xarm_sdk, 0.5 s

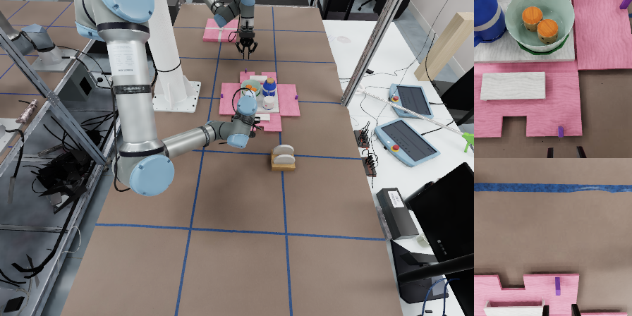R 408 -296 106, -1 50 -87, -100 -1 0, 27. L 398 252 114, 0 -26 -97, -100 -2 0, 27. Camera 401 -1120 1004, -2 56 -83, 100 4 0
right.set_servo_cartesian([407.8, -296.1, 105.6, 179.8, 30.0, -89.5])
right.set_gripper_position(262)
left.set_servo_cartesian([397.8, 251.8, 113.5, 179.7, -14.9, -88.6])
left.set_gripper_position(267)

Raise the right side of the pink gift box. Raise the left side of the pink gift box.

right.set_servo_cartesian([407.4, -296.3, 105.2, 179.8, 30.0, -89.4])
right.set_gripper_position(267)
left.set_servo_cartesian([398.1, 258.5, 114.2, 180.0, -15.2, -89.2])
left.set_gripper_position(262)
